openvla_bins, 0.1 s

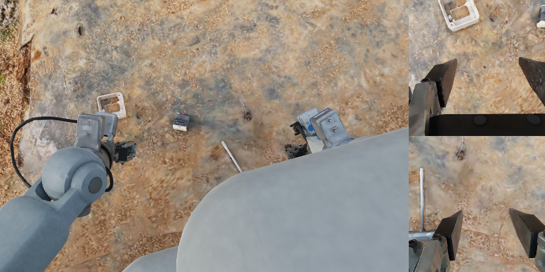R 200 10 1089, -19 -13 97, 87 -49 10, 52. L -191 11 1087, 4 -18 98, 99 13 -2, 66. Camera 1196, 0 -21 -98

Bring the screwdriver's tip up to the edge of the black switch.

120 135 133 120 132 128 111 137 124 135 120 128 131 152
